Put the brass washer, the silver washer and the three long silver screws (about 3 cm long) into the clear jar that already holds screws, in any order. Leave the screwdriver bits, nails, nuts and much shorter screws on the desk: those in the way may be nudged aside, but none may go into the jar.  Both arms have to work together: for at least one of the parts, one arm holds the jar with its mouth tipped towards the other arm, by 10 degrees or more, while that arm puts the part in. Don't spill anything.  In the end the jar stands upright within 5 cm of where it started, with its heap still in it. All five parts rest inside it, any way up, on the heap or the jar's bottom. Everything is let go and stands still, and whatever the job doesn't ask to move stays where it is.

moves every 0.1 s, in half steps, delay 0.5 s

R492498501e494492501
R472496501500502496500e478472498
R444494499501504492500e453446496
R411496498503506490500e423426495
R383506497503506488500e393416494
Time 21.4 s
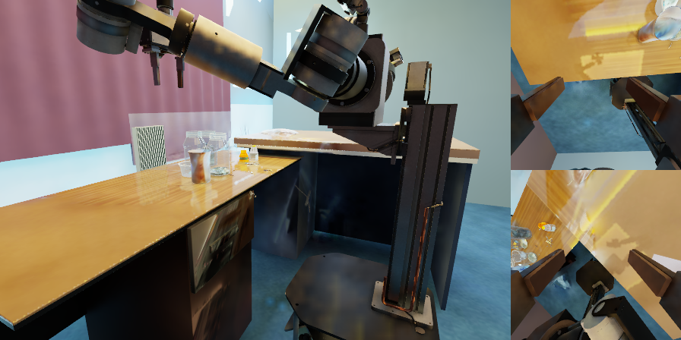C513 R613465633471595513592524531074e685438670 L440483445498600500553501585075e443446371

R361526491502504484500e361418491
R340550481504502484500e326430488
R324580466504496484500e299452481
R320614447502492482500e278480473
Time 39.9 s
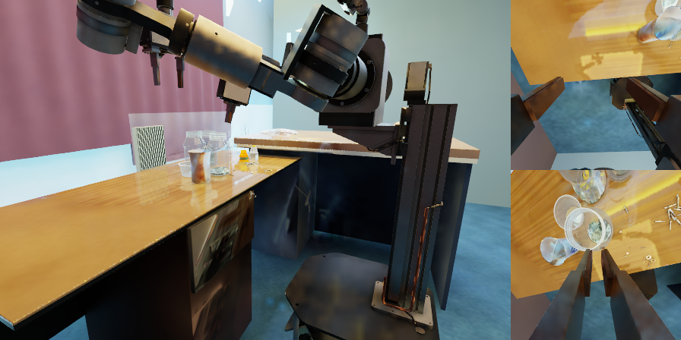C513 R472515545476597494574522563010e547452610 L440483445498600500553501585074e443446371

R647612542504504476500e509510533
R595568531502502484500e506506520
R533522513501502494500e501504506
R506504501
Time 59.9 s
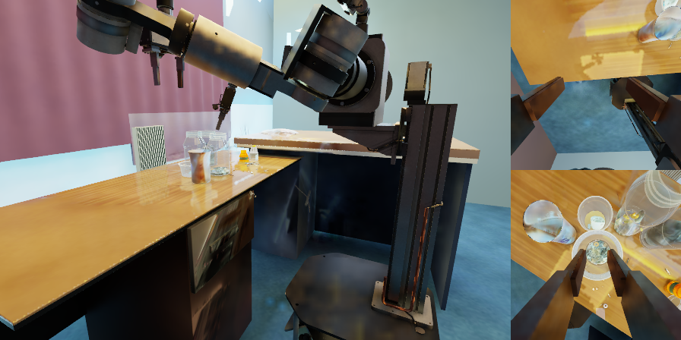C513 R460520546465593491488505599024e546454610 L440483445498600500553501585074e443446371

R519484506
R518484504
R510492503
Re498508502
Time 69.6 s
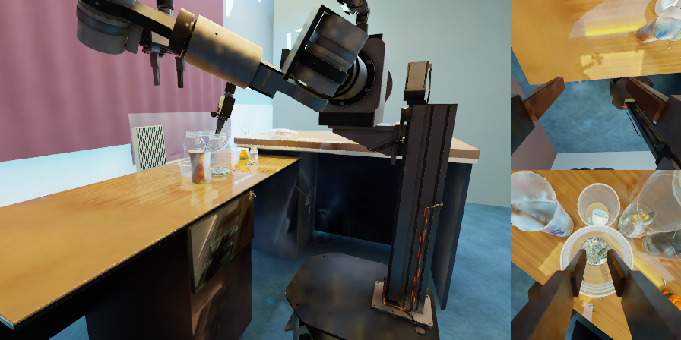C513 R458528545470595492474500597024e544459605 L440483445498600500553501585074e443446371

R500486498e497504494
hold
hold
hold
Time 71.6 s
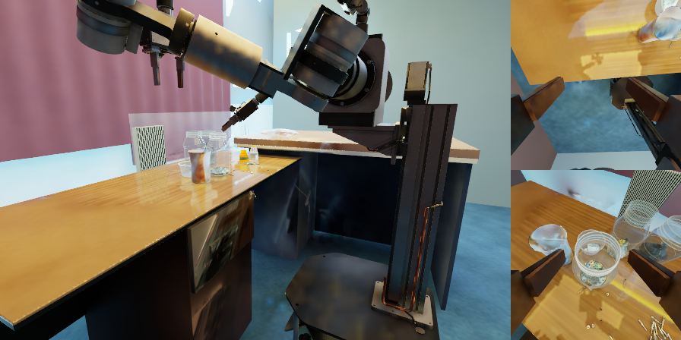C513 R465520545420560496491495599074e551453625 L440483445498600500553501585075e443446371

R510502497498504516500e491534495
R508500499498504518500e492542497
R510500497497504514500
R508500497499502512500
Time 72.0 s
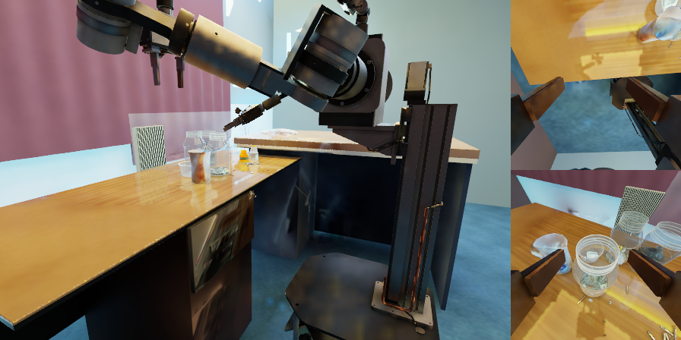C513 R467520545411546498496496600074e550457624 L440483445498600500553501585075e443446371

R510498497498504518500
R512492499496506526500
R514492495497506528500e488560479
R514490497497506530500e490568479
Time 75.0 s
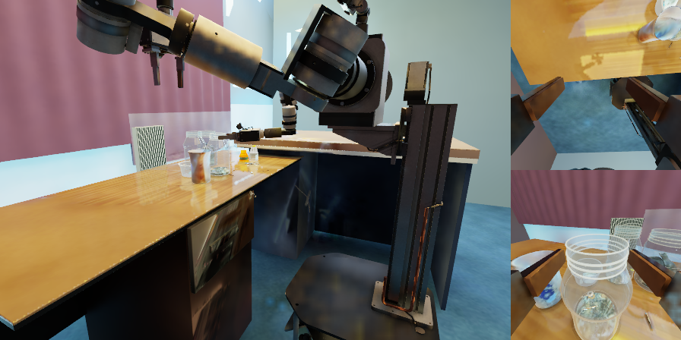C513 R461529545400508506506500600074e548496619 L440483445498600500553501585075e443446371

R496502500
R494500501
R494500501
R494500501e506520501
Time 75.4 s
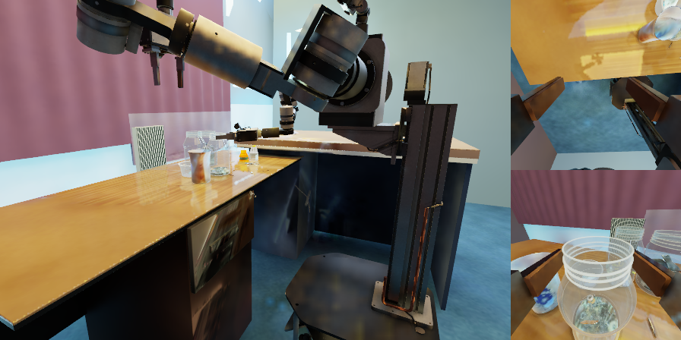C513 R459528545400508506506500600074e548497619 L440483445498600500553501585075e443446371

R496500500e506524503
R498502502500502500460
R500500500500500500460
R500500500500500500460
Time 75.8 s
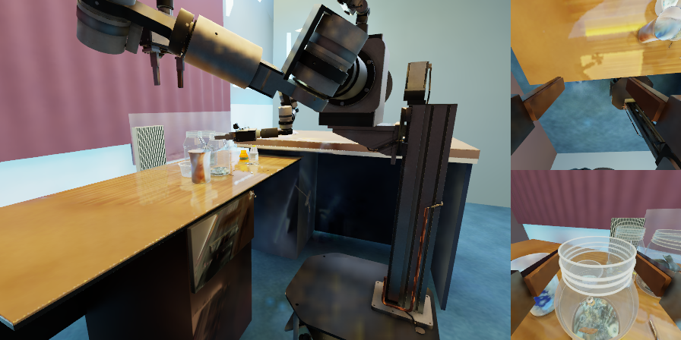C513 R458529546400508506506500600074e548499620 L440483445498600500553501585075e443446371

R500500500500500500460
R500500500500500500460
R500496500
R500492500
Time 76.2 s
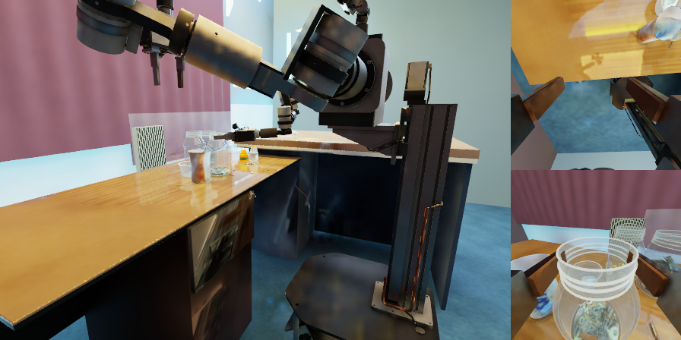C513 R457529546401508507507500600070e549501620 L440483445498600500553501585075e443446371

R500488500
R500486500
R498492500e504510504
Re504512504
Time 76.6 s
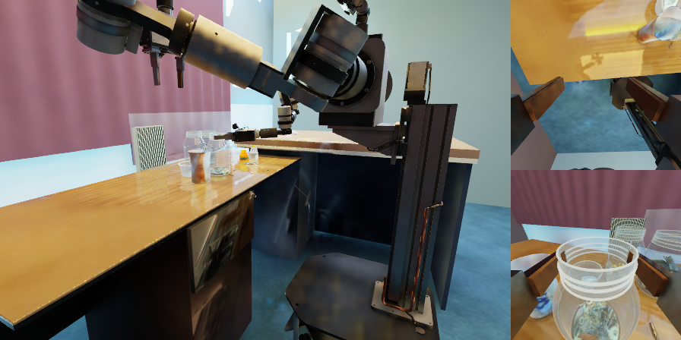C513 R457529546401508507507500600070e549501620 L440483445498600500553501585075e443446371

hold
hold
hold
R505500516506500501490e507504515
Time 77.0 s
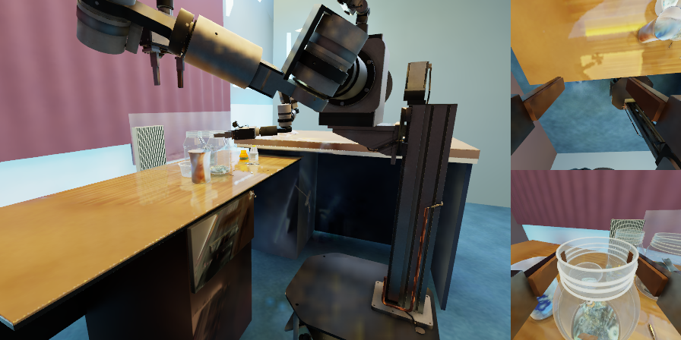C513 R457526546401508507507500600070e549500620 L440483445498600500553501585075e443446371

R521498554518498504490e525512556
R543494598533498505490e549520598
R560490623543500506490e569522618
R568486622543502508490e579520615
R568484606537502507490e577516597
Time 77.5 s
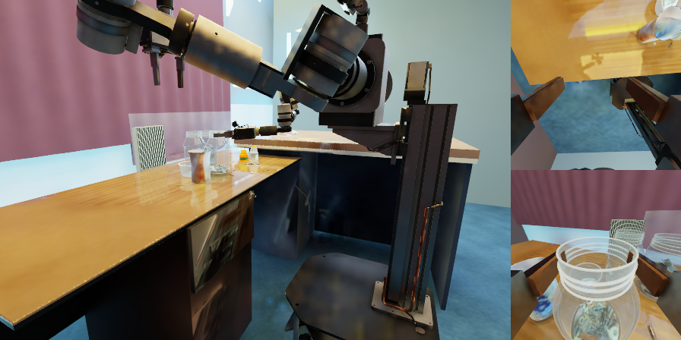C513 R457526547400507507507499600070e551502623 L440483445498600500553501585075e443446371

R544490564522502502490e552508559
R516496525508502501490e518502520
R502500504
hold
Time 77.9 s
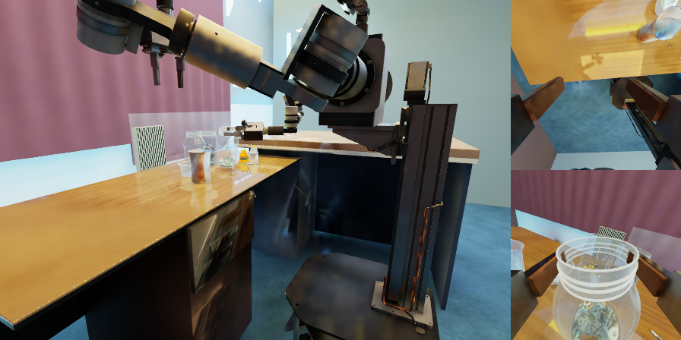C513 R467524567400501507506473596070e560506641 L440483445498600500553501585075e443446371

hold
hold
hold
hold
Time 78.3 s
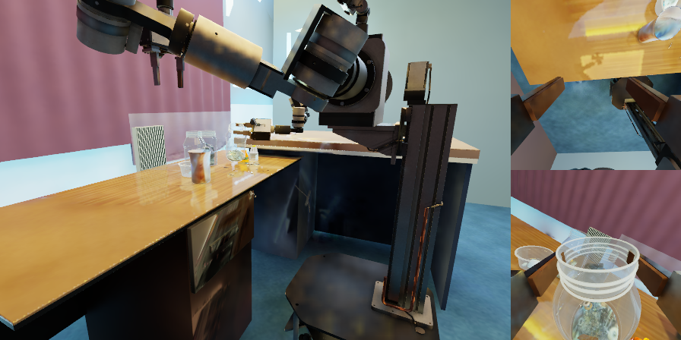C513 R475522579400498508508461592070e570507652 L440483445498600500553501585075e443446371

hold
hold
L500510518e496500516
L500536568498502500500e485504558
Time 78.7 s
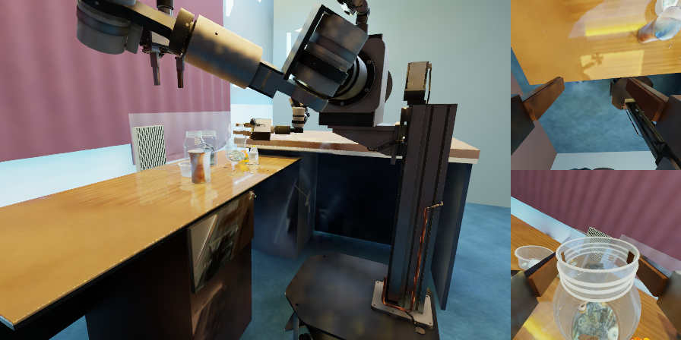C513 R475522579400497508508460592070e570507652 L440483445498600500553501585075e443446371

L510572626494504501500e475512613
L528608672494506501500e475528657
L555636696496510500500e483546680
L585652697498512498500e500564689
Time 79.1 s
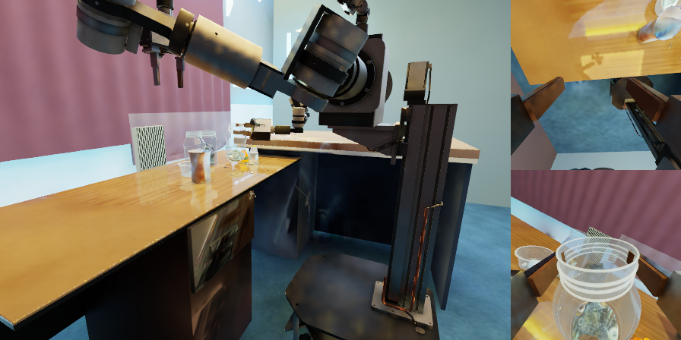C513 R475522579400497508508460592070e570507652 L440483446498600500553501585075e442446374

L612654682500514498500e519576681
L623640653502516496500e531576658
L616610618504514496500e536566623
L574564565502508498500e525540570
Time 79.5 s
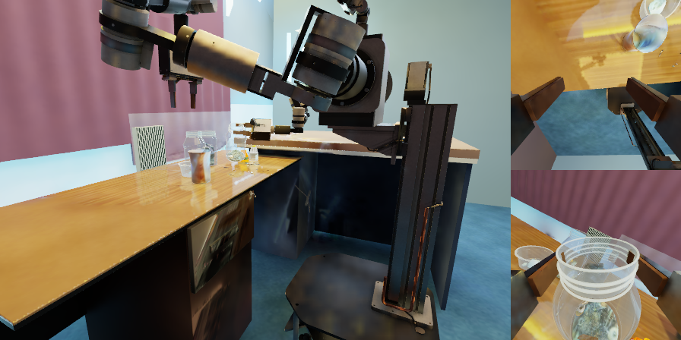C513 R475522579400497508508460592070e570507652 L444501476497600498556503583074e439451398

L528524521e510516525
L504504504
hold
hold
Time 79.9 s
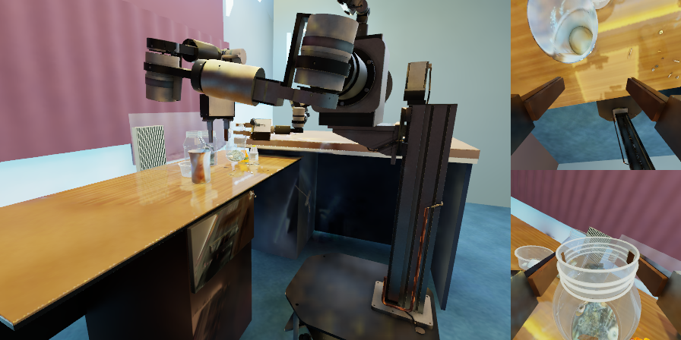C513 R475522579400497508508460592070e570507652 L467532514499600499564501577074e442464433

hold
L498532524e508522517
L497604575500498498500e530568557
L501656600e548598582
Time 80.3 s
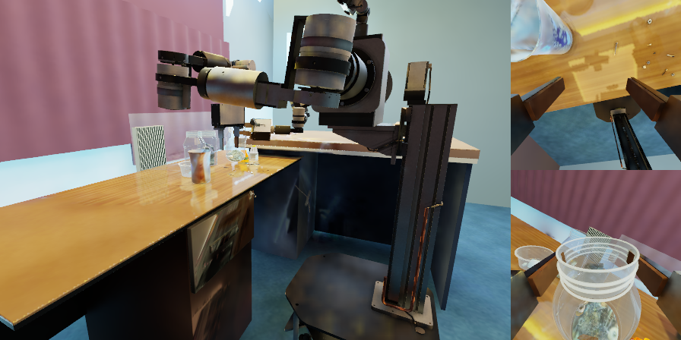C513 R475522579400497508508460592070e570507652 L474537519500600500566500575075e445471443

L505628574500502500500e544580564
L506554526e520534524
L502510502
hold
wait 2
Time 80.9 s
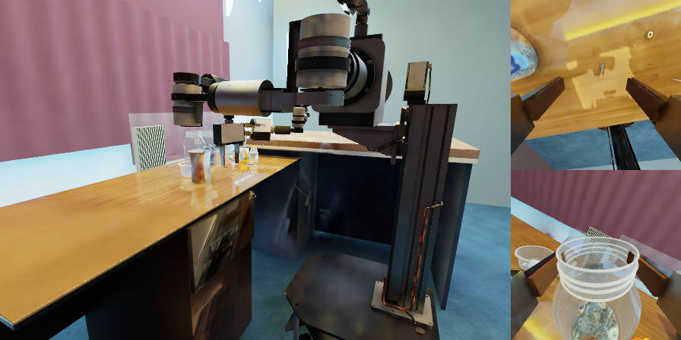C513 R475522579400497508508460592070e570507652 L473560535500600500566499575074e451482453

L500504500500502500460
L500506500500504500460
L498506500500504500460
L498508500500504500477
L498508498498504500494
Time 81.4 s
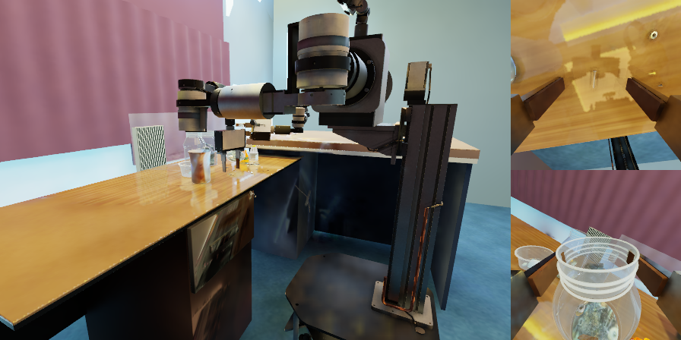C513 R475522579400497508508460592070e570507652 L473564537500600500566500575074e453486455

L498508498498504500500
L500506500500504500500
L500506500500504500500
L500510500
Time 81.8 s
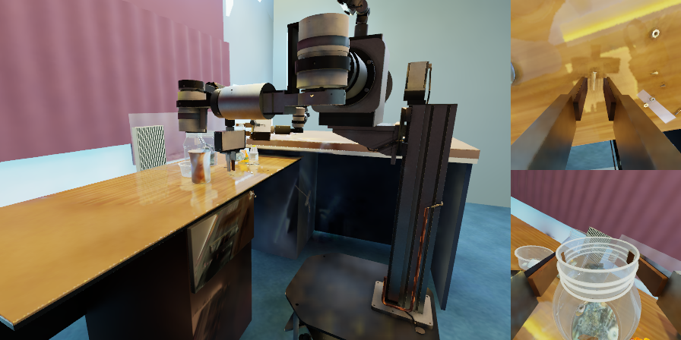C513 R475522579400497508508460592070e570507652 L473565537500600500568499573015e453486455

L500512500
L500512500
L500510500
L500508500
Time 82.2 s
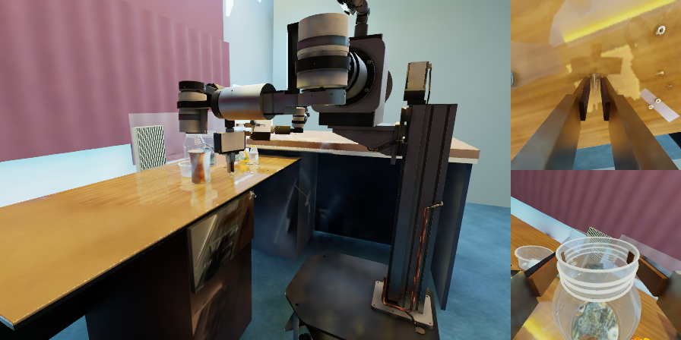C513 R475522579400497508508460592070e570507652 L473566537500600500570500571012e453487455

L500504500500500500488
L500500500500500500488
hold
hold
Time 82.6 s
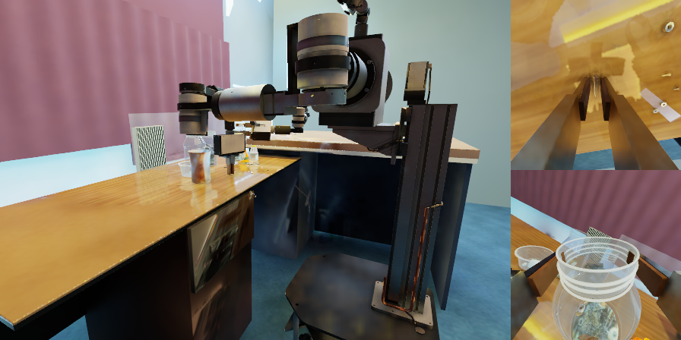C513 R475522579400497508508460592070e570507652 L473569537500600500570500571012e453488455

hold
L500494500
L500488500
L500480500
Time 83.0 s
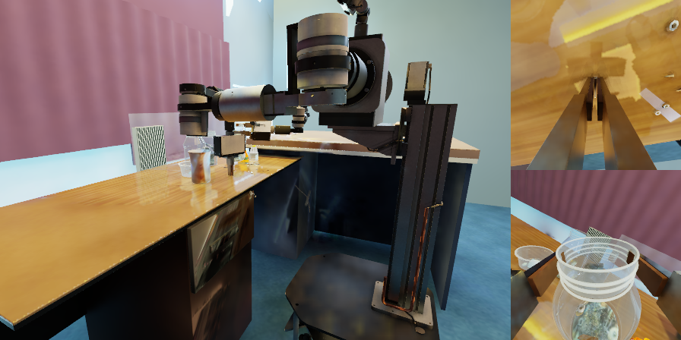C513 R475522579400497508508460591070e570507652 L473569537500600500570500571004e453489455

L500476500
L500486500
hold
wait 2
L498440544518500504497e496476498
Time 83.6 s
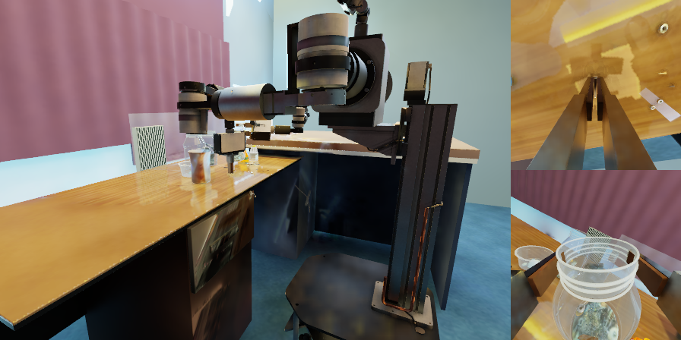C513 R475522579400497508508460591070e570507652 L473566537500600500571500571004e453487455

L504298628557498513497e491426495
L521186663584500514497e493392491
L519300591551502509497e497434492
L516378541529502505497e502460496
L512426525518502502497e502476498
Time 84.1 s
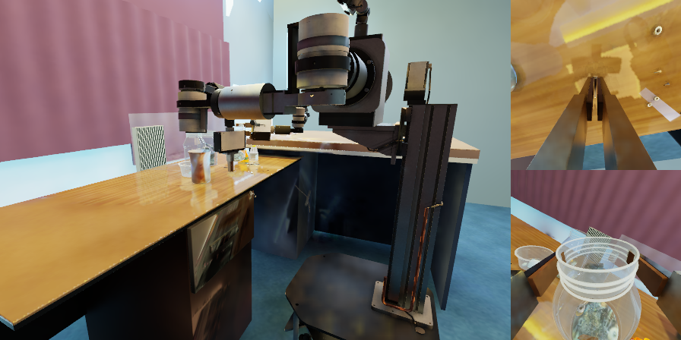C513 R475522579400497508508460591070e570507652 L473563539500600503571498571004e453484455

L503482506
hold
hold
hold
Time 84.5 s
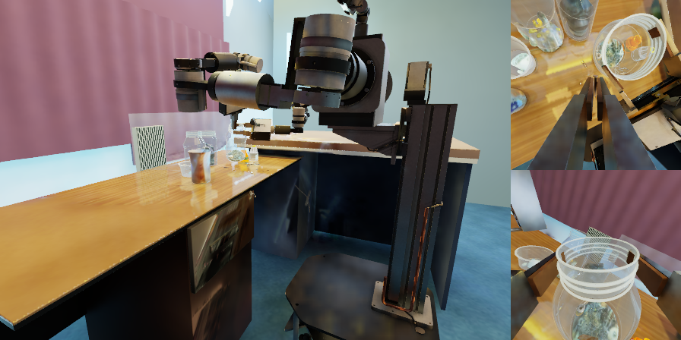C513 R475522579400497508508460591070e570507652 L476517562492590544572474565004e452471454

L501504510
L500506520
L502508522
L502510524
L502510524
L502508522
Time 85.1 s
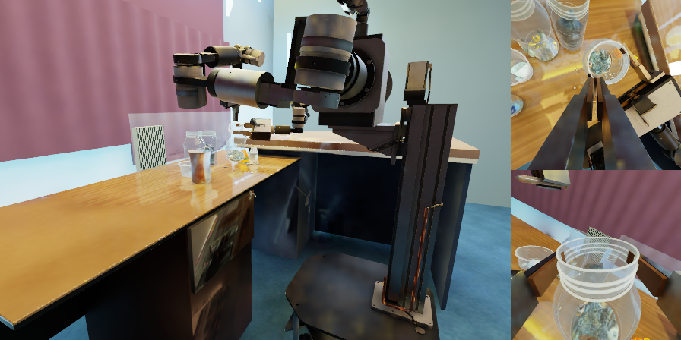C513 R475522579400497508508460591070e570507652 L477511565492587548572472563004e452468454

L502510522
L502514520e513492515
L500516518e511492511
L497518514
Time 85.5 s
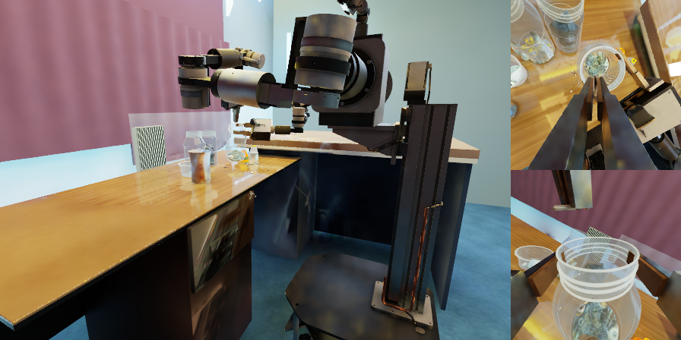C513 R475522579400497508508460591070e570507652 L477513570492587548572472563004e454468457

L499522512
L499522510
L499522510
L499524510
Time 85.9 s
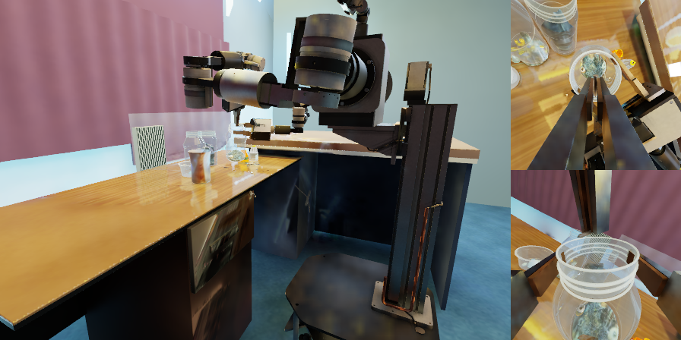C513 R475522579400497508508460591070e570507652 L477515575492587548572471563004e457468460

L499524510
L499524510e507498507
L499524510e507496505
L497522508
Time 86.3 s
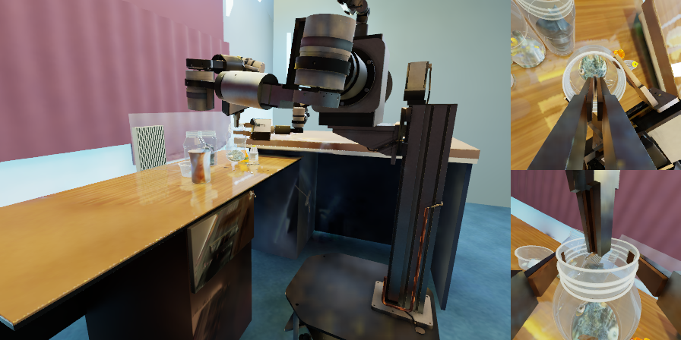C513 R475522579400497508508460591070e570507652 L477520577492587548572472563004e458470462

L500514504498500500514
L500504500498500500507
hold
hold
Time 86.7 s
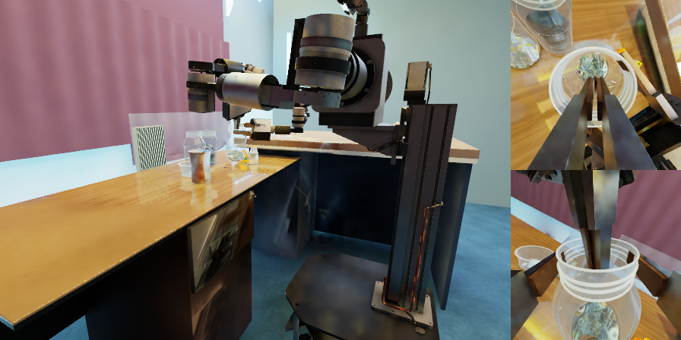C513 R475522579400497508508460591070e570507652 L477525580492587549572471563004e459471463

hold
hold
hold
L502490496
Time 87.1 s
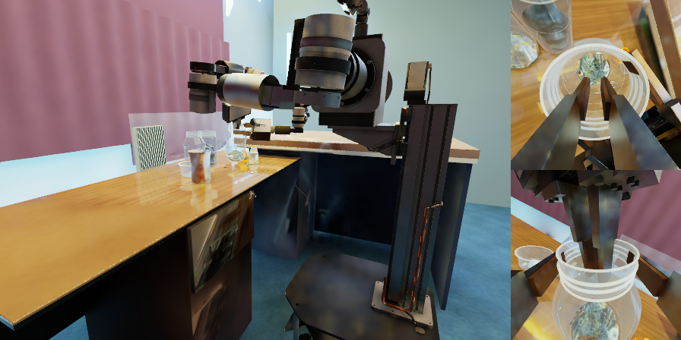C513 R475522579400497508508460591070e570507652 L476527580492587548572472564012e460472464

L501478492
L501474490
L501476490
L501476490
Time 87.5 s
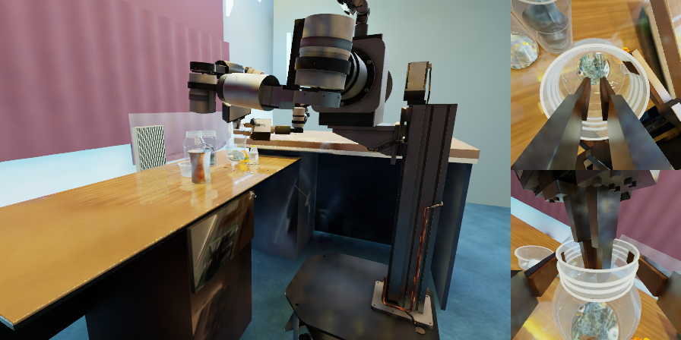C513 R475522579400497508508460591070e570507652 L476527580492587548572472564011e460472464

L503474490
L501474490
L501474490e495472488
L501476490502500500531e495470488
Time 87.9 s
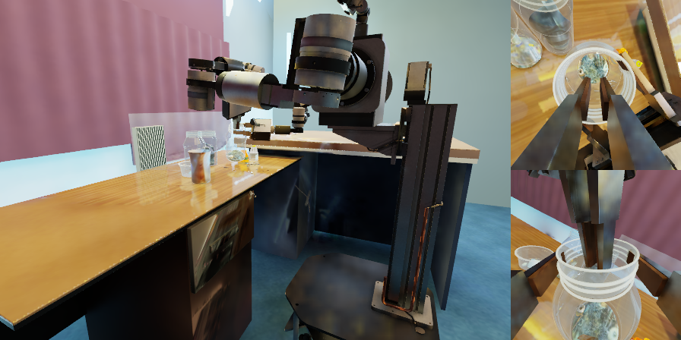C513 R475522579400497508508460591070e570507652 L477523579492588548572472563011e459469463

L501476490500498500531
L501476490500498500511
L501474490
L499484494
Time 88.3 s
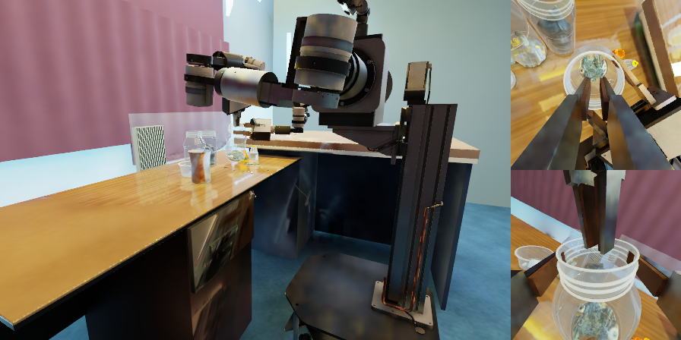C513 R475522579400497508508460591070e570507652 L477518576492588548572472563011e458466461

L500496500
hold
hold
L495496488e493498489
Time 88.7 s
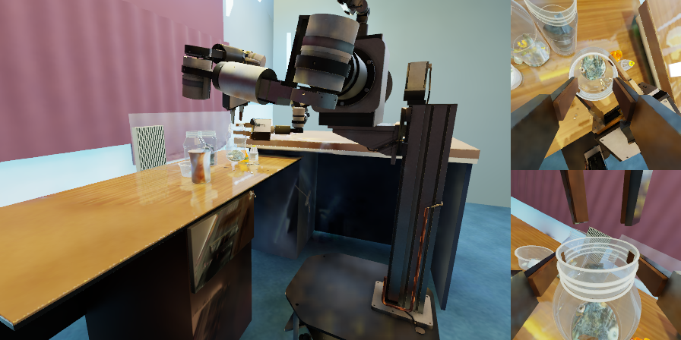C513 R475522579400497508508460591070e570507652 L478513574492587548572472564041e457461460

L482482456500500498500e472492460
L466468415e451484424
L457458384500500498500e440480393
L457456365e440480377
L463458359e447484368
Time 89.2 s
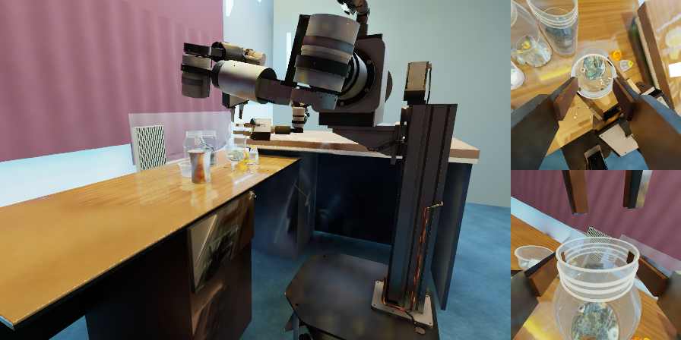C513 R475522579400497508508460591070e570507652 L477511573491587548572472564041e456460457

L469464362e458488373
L478476390502498502500e472492396
L490486433e486496437
L496494476e496498478
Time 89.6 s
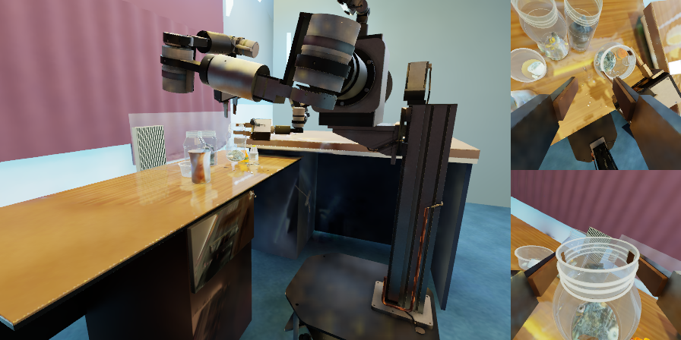C513 R475522579400497508508460591070e570507652 L471504553493588548572471563041e447457441

L498498496
hold
hold
hold
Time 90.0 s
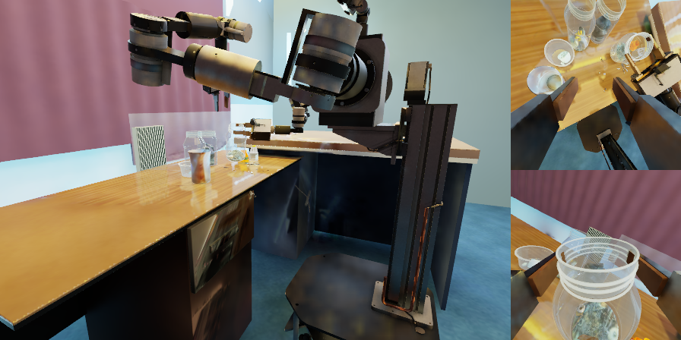C513 R475522579400497508508460591070e570507652 L465498527492587548572471563041e439455418

R493502493496500498490e491494493
R477508468488498497490e469484471
R460512439477498494490e445470445
R448514417469498493490e428458420
R445508403465498495490e425448405
R451502404467500495490e432444400
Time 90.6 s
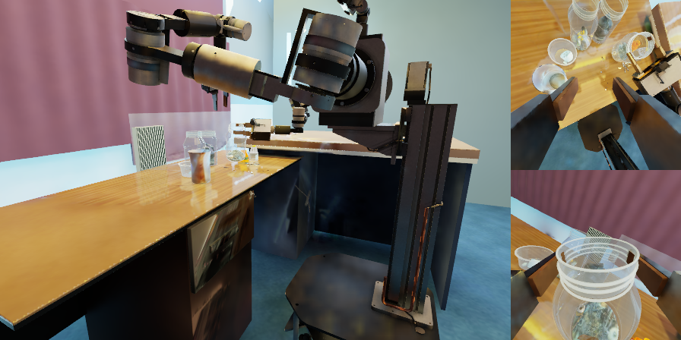C513 R475522578400498508508461592070e569507651 L465497525492587548572471564041e438455415

R459498409471502495490e445446403
R473496430478502498490e462458421
R486494455486500499490e479474452
R494496482e492490483
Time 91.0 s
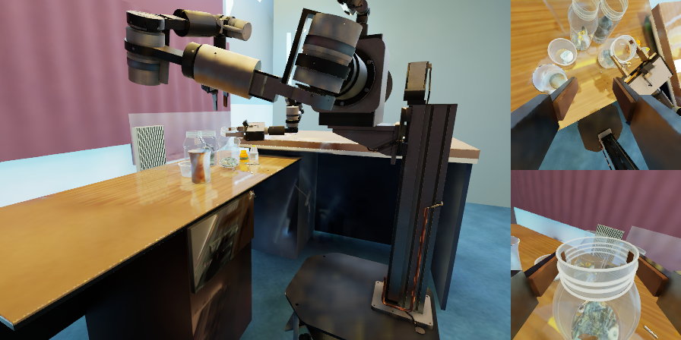C513 R466525565400504507506479598070e558500639 L465498525492587548572471564041e438455415

hold
hold
hold
hold
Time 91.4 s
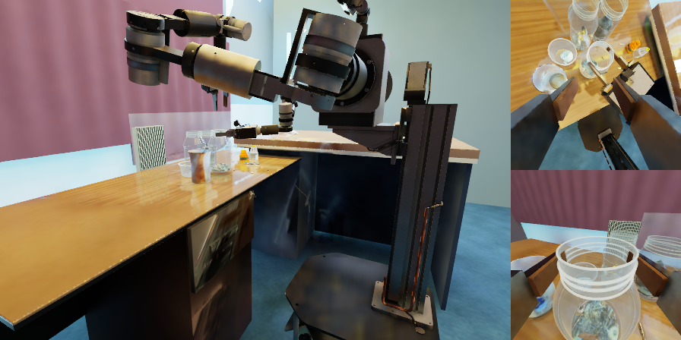C513 R458525548401508507506498600070e547491621 L465497525492587548572471564041e438455415

R500504500
R500506498
R500506498
R500506500e507526505
R500506500e507532507
R500508500
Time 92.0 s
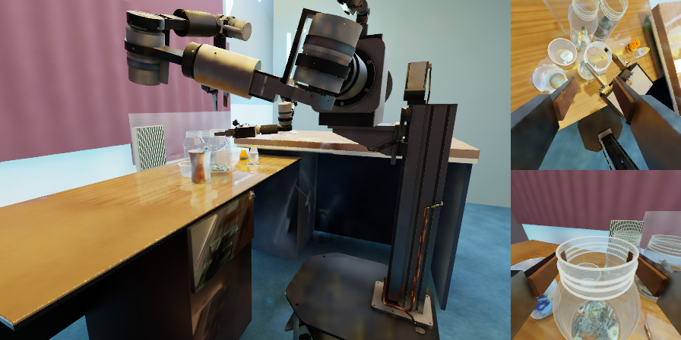C513 R458525547401508506506500600070e547490619 L465497525492587548572471564041e438455415

hold
R500502500
R500504500
R500506498e506526503
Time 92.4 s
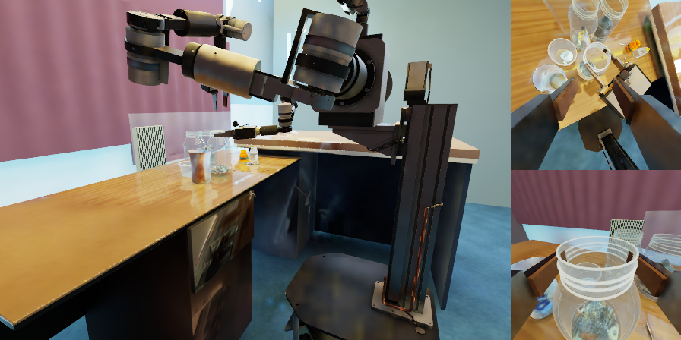C513 R457526547401508506506500600070e547492619 L465497525492587548572471564041e438455415

R500504498e509530505
R500506500
R500504500
R500504500
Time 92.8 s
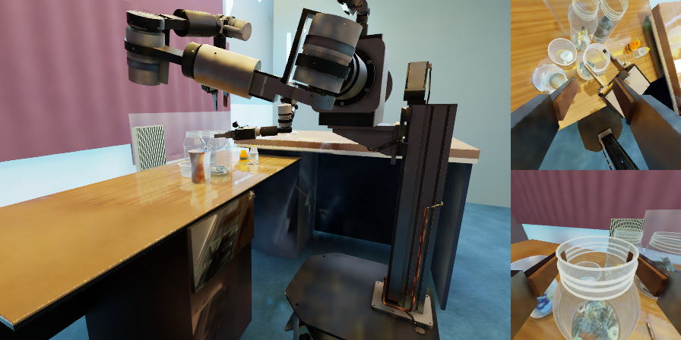C513 R457527547401508506506500600070e548495620 L465497525492587548572471564041e438455415

hold
Re504516504
Re504516504
hold
